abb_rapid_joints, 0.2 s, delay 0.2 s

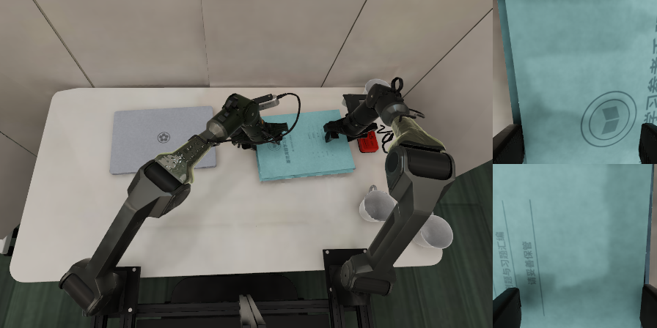R joints -9 121 -87 7 58 -18, 414 -346 58, 3 15 -99, 9 -99 -15, 67. L joints -42 149 -135 -16 66 -42, 394 -114 64, 5 -36 -93, 8 -93 36, 68. Camera -8 1 864, 38 -6 -92, -4 -100 5
T_ROB_R: MoveAbsJ [-9.2,120.8,-86.8,7.4,57.6,-18.3], vmax, fine, tool0;
T_ROB_R: g_MoveTo 67.0;
T_ROB_L: MoveAbsJ [-41.7,149.0,-135.4,-15.6,65.5,-41.6], vmax, fine, tool0;
T_ROB_L: g_MoveTo 68.0;

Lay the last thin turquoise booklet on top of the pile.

T_ROB_R: MoveAbsJ [-9.2,121.8,-86.4,7.5,58.8,-18.0], vmax, fine, tool0;
T_ROB_R: g_MoveTo 66.4;
T_ROB_L: MoveAbsJ [-41.6,148.8,-132.8,-16.1,64.3,-40.6], vmax, fine, tool0;
T_ROB_L: g_MoveTo 67.4;
